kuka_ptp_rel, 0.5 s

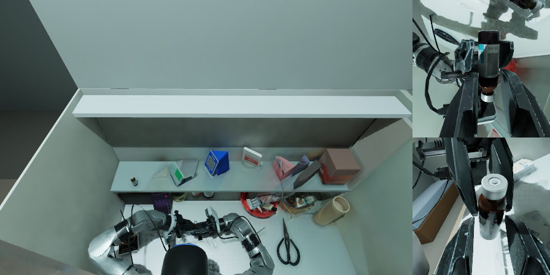R joints -33 -38 25 -4 56 36 64, 220 7 94, -18 98 -6, 86 13 -49, 25. L joints -89 76 -76 -23 72 -40 18, 231 8 118, 5 -82 -57, 85 34 -40, 17. Camera -44 -37 990, 65 -1 -76, -1 -100 1

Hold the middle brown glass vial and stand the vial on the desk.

R: PTP_REL {A1 0.00, A2 0.04, A3 0.00, A4 0.00, A5 0.00, A6 0.13, A7 0.00}
R: GRIP(4.6)
L: GRIP(29.9)
